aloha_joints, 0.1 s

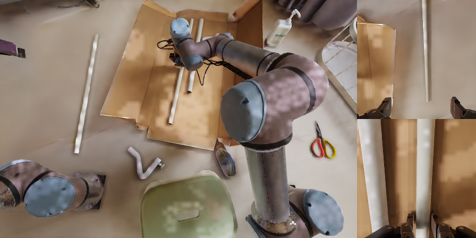R joints 116 -41 71 -132 -98 33, 691 20 20, 25 -3 -97, 13 99 0, 30. L joints 72 -127 112 -103 -80 -15, 371 488 431, 50 2 -86, -1 100 1, 88. Camera 76 1 756, 35 4 -94, 5 -100 -2
[1.264, -2.225, 1.955, -1.794, -1.402, -0.261, 1.00, 2.024, -0.722, 1.238, -2.302, -1.703, 0.577, 0.34]

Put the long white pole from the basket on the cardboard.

[1.264, -2.225, 1.955, -1.794, -1.402, -0.261, 1.00, 2.028, -0.736, 1.217, -2.265, -1.704, 0.580, 0.82]
